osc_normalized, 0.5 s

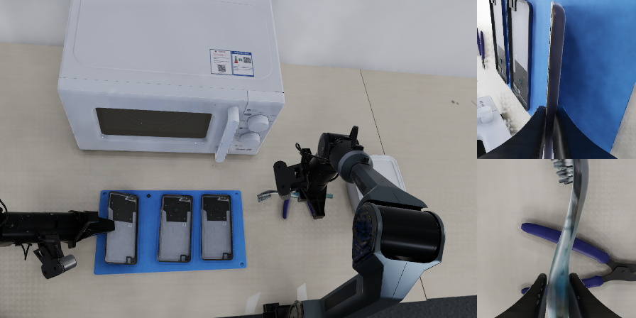R 278 -358 68, -5 -5 -100, 100 1 -5, 15. L 219 82 43, 13 -83 -54, 0 54 -84, 6. Camera -5 -10 867, 41 -22 -88, -8 -98 21

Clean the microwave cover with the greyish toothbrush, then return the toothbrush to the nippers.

[0.000, -0.052, -0.151, -0.015, 0.037, 0.004, 1.00, 0.000, -0.004, 0.000, 0.000, 0.000, 0.000, 1.00]
